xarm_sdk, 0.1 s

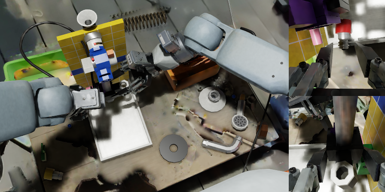R 489 -34 114, 6 86 -50, 100 -7 -1, 50. L 490 47 71, 29 -22 -93, -91 26 -34, 33. Camera 100 30 984, 35 -15 -92, -39 -92 0
right.set_servo_cartesian([488.6, -34.2, 113.8, -179.1, -59.8, 85.1])
right.set_gripper_position(418)
left.set_servo_cartesian([490.2, 46.9, 71.0, -160.1, -7.2, -108.4])
left.set_gripper_position(274)

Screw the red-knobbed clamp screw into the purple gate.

right.set_servo_cartesian([488.7, -34.3, 113.9, -179.2, -59.8, 85.1])
right.set_gripper_position(67)
left.set_servo_cartesian([493.7, 42.2, 51.6, -160.0, -8.4, -108.2])
left.set_gripper_position(271)
